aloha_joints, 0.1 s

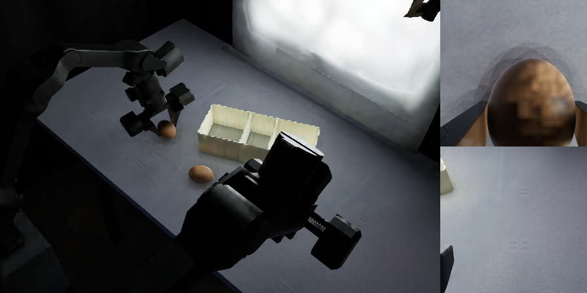R joints 1 70 73 -44 -1 1, 353 -242 274, 75 2 -66, 2 -100 -1, 86. L joints 4 125 97 -52 5 -76, 458 263 27, 18 -8 -98, 96 -18 19, 41. Camera -28 -432 830, 49 49 -72, 71 -70 0
[0.067, 2.183, 1.691, -0.902, 0.090, -1.320, 0.48, 0.018, 1.226, 1.275, -0.765, -0.012, 0.011, 1.00]

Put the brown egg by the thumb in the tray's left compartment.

[0.067, 2.172, 1.724, -0.946, 0.090, -1.319, 0.40, 0.018, 1.226, 1.276, -0.765, -0.012, 0.011, 1.00]
